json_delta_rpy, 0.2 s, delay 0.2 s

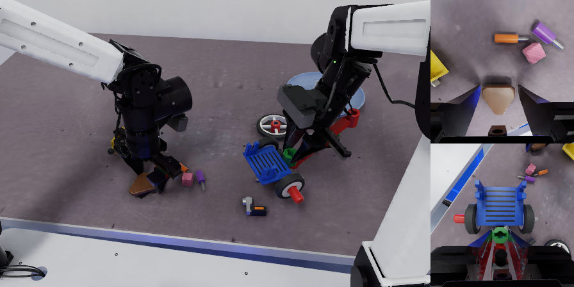R 245 -172 101, -13 37 -92, 84 53 10, 24. L 215 93 19, 0 2 -100, -58 -82 -2, 62. Camera -250 -122 550, 74 13 -66, 17 -99 -1

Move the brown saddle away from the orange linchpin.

{"right": {"grip": 0.12}, "left": {"position": {"x": 0.3, "y": -0.2, "z": 17.9}, "rotation": {"roll": -0.1, "pitch": -0.1, "yaw": 0.0}, "grip": 0.71}}
